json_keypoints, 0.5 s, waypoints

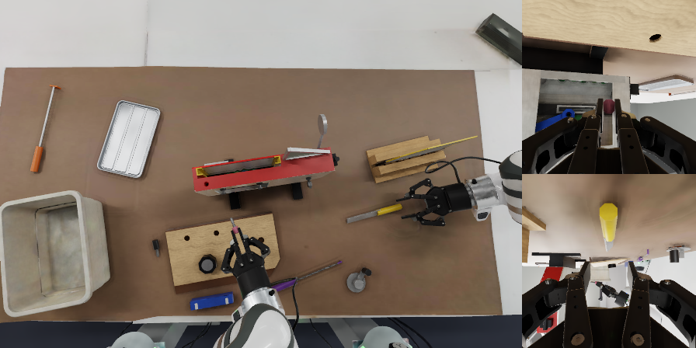R 456 -427 69, -21 85 -48, -97 -24 0, 47. L 390 62 130, 80 33 -51, -38 92 0, 16. Camera 451 16 885, 13 -3 -99, -1 -100 3
{"right": {"points": [481.4, -528.9, 126.2, 488.8, -418.6, 68.6, 423.5, -434.7, 68.6]}, "left": {"points": [294.3, 22.4, 190.8, 383.1, 78.0, 129.7, 396.7, 45.1, 129.9]}}

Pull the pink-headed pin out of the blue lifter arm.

{"right": {"points": [481.6, -528.8, 126.2, 489.2, -418.5, 68.7, 423.5, -434.7, 68.6]}, "left": {"points": [217.3, 123.9, 162.9, 251.7, 210.9, 87.1, 269.5, 201.8, 87.4]}}
